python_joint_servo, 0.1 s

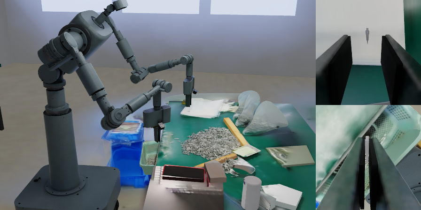R joints -11 75 43 -96 34 106 100, 404 -166 37, 1 0 -100, -77 -64 -1, 3. L joints -164 -91 114 -85 -11 110 -15, 560 317 68, 0 0 -100, -19 -98 0, 28. Camera 570 -1776 821, -9 93 -34, 99 10 0
right.servo_j([-0.199, 1.307, 0.744, -1.676, 0.602, 1.859, 1.749])
right.gripper.move(0.003)
left.servo_j([-2.863, -1.587, 1.995, -1.475, -0.194, 1.927, -0.265])
left.gripper.move(0.028)

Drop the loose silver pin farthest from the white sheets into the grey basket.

right.servo_j([-0.218, 1.294, 0.651, -1.672, 0.610, 1.785, 1.575])
right.gripper.move(0.000)
left.gripper.move(0.027)
